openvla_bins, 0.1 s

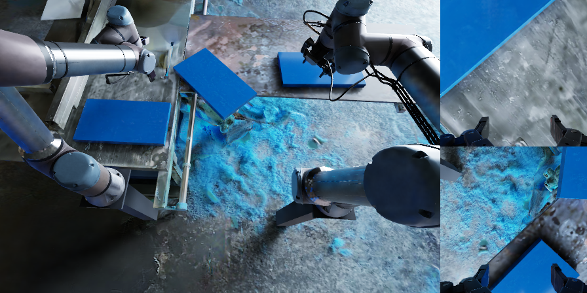R 353 -298 851, 8 18 98, -68 -71 18, 77. L -342 -331 1045, 0 36 93, -74 -63 25, 78. Camera 906, 2 -41 -91

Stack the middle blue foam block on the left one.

112 129 144 123 131 146 226 140 118 132 130 138 150 215
